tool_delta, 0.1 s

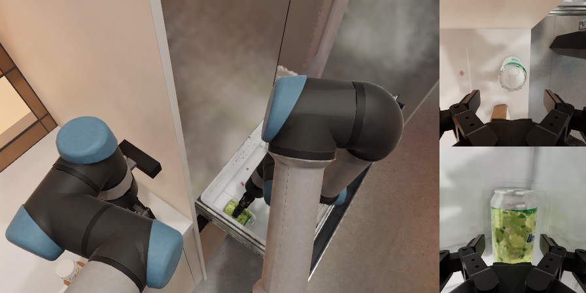R 74 1079 437, -39 89 -25, -49 -43 -76, 75. L -190 672 261, 0 100 0, 81 0 -59, 85. Camera 1152, 0 84 54, 100 0 0

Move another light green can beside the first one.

R497506477501500500510 L500500500500500500501
